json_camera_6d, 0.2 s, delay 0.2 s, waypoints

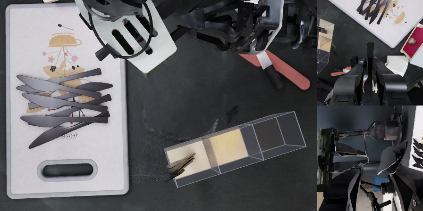R 38 -110 498, -99 -13 -1, -2 8 100, 37. L -52 -86 473, 0 7 100, -62 -78 5, 10. Camera 709, 2 -7 -100
{"right": {"position": [0.038, -0.110, 0.498], "rotation": [0.125, -0.988, 0.086, -0.019, 0.084, 0.996], "gripper": 0.037}, "left": {"position": [-0.052, -0.086, 0.473], "rotation": [-0.781, 0.623, -0.043, -0.625, -0.779, 0.053], "gripper": 0.010}}

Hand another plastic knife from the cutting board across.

{"right": {"position": [0.038, -0.110, 0.498], "rotation": [0.125, -0.989, 0.076, -0.018, 0.074, 0.997], "gripper": 0.037}, "left": {"position": [-0.004, -0.086, 0.479], "rotation": [-0.781, 0.622, -0.056, -0.624, -0.780, 0.043], "gripper": 0.003}}
